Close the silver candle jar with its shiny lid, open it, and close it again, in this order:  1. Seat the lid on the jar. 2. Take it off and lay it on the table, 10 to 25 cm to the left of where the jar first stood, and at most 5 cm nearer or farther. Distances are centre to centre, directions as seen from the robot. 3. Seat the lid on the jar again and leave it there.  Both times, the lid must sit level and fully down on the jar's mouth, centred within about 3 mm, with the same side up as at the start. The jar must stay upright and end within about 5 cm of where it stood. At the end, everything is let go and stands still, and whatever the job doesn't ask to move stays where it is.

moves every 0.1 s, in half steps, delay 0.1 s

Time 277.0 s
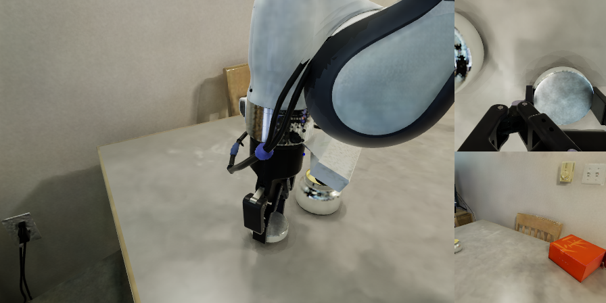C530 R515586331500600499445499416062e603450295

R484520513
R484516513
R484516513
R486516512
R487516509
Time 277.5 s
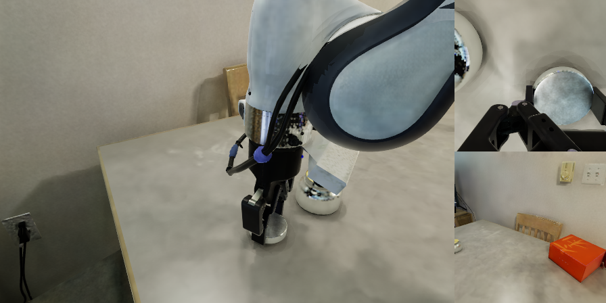C530 R514587331500600499445499416062e603451296

R492512506
R495508503
hold
hold
R505500497
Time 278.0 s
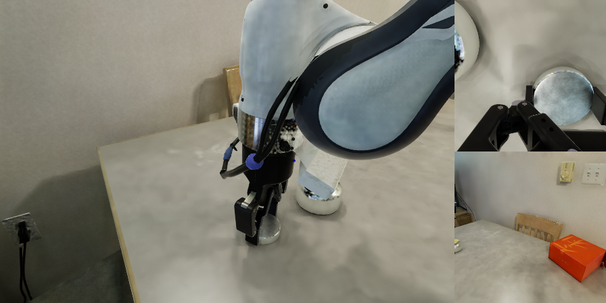C530 R512588333500600501445500417062e602454296

R507500496
R507500496
R507500496
R507500496
R505500497
R505500497
R506500499
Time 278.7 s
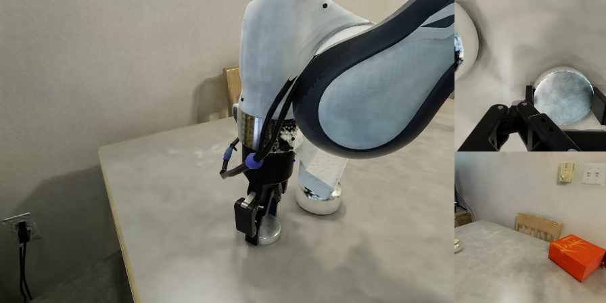C530 R512588332500600500445500417062e602454297

R506500499499500498526
R506500499499500498526
R504500500500500500526
R500498500501500502519
R496496502501500502509
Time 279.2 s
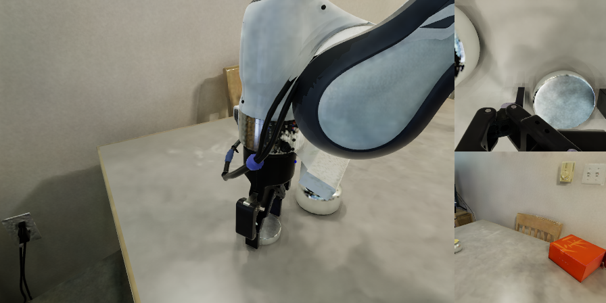C530 R513589332501600500445500417083e602454297

R496494502
R496494502
R496494502
R496494502
R496494502
R496494502
R496494502
R498496501
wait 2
